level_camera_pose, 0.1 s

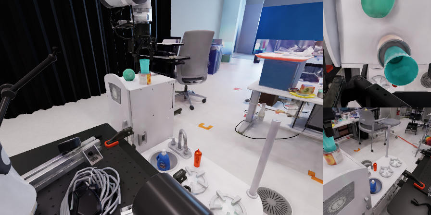R -85 130 800, 0 100 1, 74 -1 68, 87. Camera 619, 0 43 90, 100 0 0
R479532450500600501574499568087

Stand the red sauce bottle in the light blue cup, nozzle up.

R480522449500600501574500568087
